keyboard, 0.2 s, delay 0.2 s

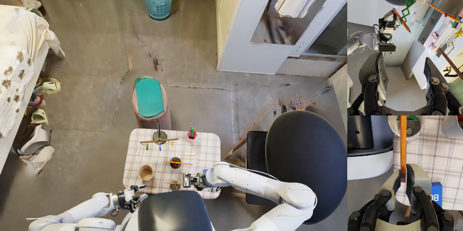R 128 1259 175, -47 88 -5, 3 8 100, 7. L -128 1262 138, 96 5 28, -28 39 88, 57. Camera 1433, 2 91 42, 100 -2 0

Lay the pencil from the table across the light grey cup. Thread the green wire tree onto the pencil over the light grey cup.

R> a1 f10 s1 x7
